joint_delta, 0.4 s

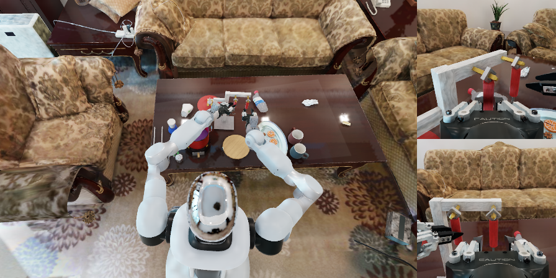R joints -5 49 -32 86 74 -14 37, 758 -200 293, 94 3 -35, 3 -100 0, 39. L joints -10 -79 45 -46 -63 11 9, 804 -120 272, 68 -65 -35, -70 -72 -1, 18. Camera -91 8 1405, 48 2 -87, 6 -100 1

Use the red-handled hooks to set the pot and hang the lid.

R475450510576550463535501 L499500501500499500500522
